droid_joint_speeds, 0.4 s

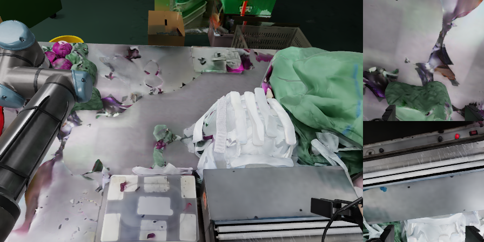R joints 45 -127 110 -95 -71 -41, 372 -314 422, 48 -2 -88, 2 100 -1, 88. L joints 95 -66 77 -122 -84 -17, 730 478 270, 35 14 -93, -40 92 -1, 87. Camera 149 21 902, 64 1 -77, 11 -99 8

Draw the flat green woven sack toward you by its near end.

[0.00, 0.00, 0.00, 0.00, 0.00, 0.00, 0.00, 0.04, 0.61, -0.75, 0.20, 0.03, -0.08, 0.01]
